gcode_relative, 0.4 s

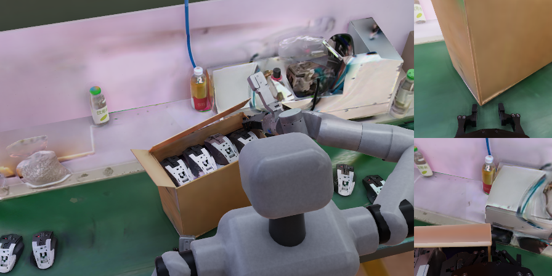R 531 -92 241, 75 23 -62, 29 -96 0, 5. L 276 152 13, 90 -24 -37, -26 -97 1, 37. Camera -497 292 1440, 63 -16 -76, -24 -97 0

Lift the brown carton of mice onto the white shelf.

T1 G91 G1 X21.1 Y5.9 Z0.1 A-1.4 B4.6 C0.0 S0.0
T2 G91 G1 X5.6 Y-1.1 Z1.0 A0.1 B0.2 C-0.1 S35.9
